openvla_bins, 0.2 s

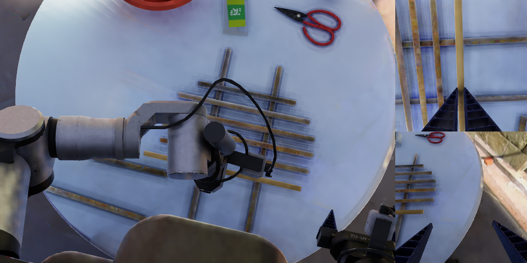R 316 173 998, 15 -53 84, 98 20 -4, 103. L 51 84 1093, 29 27 92, -23 95 -20, 11. Camera 1143, 0 -21 -98

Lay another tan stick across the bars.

128 128 128 128 128 128 254 139 129 132 127 128 127 0
